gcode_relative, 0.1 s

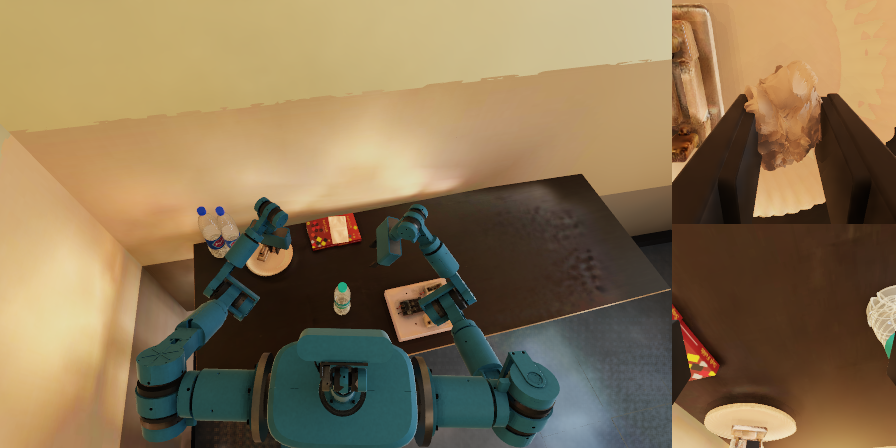R 508 -111 177, 1 35 -94, -100 0 -1, 72. L 572 267 85, 0 0 -100, -26 -97 0, 19. Camera -113 15 1344, 54 1 -84, 3 -100 0

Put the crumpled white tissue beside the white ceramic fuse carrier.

T1 G91 G1 X0.0 Y0.0 Z0.0 A0.0 B0.0 C0.0 S71.8
T2 G91 G1 X0.2 Y0.4 Z-6.2 A0.0 B0.0 C0.0 S0.0
